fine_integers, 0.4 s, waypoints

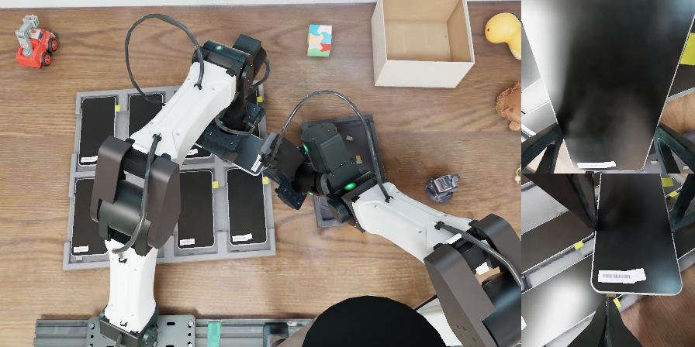R 297 12 80, 32 68 -66, 88 -48 -7, 0. L 358 73 85, -11 -4 -99, 87 -49 -8, 76. Camera 18 15 885, 33 1 -94, 0 -100 -2
29745,1169,7989,-21655,-12358,-9217,0,35802,7302,8477,-26848,-15780,1751,7603

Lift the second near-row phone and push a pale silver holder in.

29803,1304,6890,-21869,-12363,-8993,0,35760,7177,8469,-26933,-15740,1824,6044
